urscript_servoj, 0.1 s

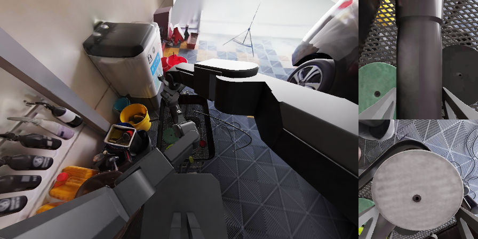R joints -65 -13 97 -18 -75 17 60, 675 64 135, 6 8 -100, 79 -62 0, 99. L joints 15 6 -48 71 17 66 -50, 507 18 50, 45 16 -88, 32 -95 0, 58. Torso joints 41. Base. Camera 218 25 656, 50 1 -87, 0 -100 -1
servoj([-1.1344, -0.2193, 1.6889, -0.3088, -1.3165, 0.2998, 1.0423]) # right
rq_move(2) # right
servoj([0.2534, 0.0982, -0.8412, 1.2464, 0.3047, 1.1509, -0.8782]) # left
rq_move(108) # left
set_torso([0.041])
set_base([0.000, 0.000, 0.0000])

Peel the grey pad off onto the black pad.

servoj([-1.1259, -0.2298, 1.6191, -0.2913, -1.2302, 0.3053, 1.0496]) # right
servoj([0.2601, 0.0903, -0.8571, 1.2528, 0.3093, 1.1601, -0.8832]) # left
rq_move(120) # left
set_base([0.000, 0.000, 0.0001])
